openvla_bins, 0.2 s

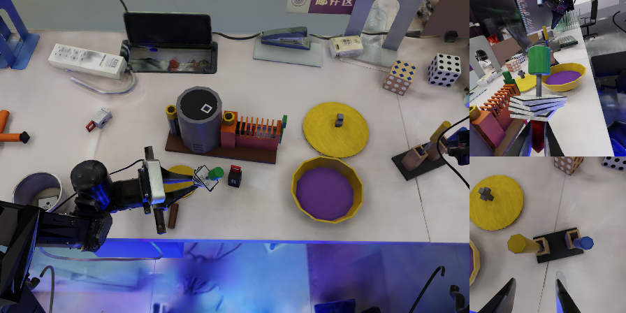R 429 -24 771, -21 -8 97, 97 -13 20, 36. L -77 50 777, 97 -17 15, 20 96 -21, 15. Camera 840, 1 -47 -88

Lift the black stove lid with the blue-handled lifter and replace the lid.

142 124 135 134 127 115 108 128 128 128 128 128 128 0
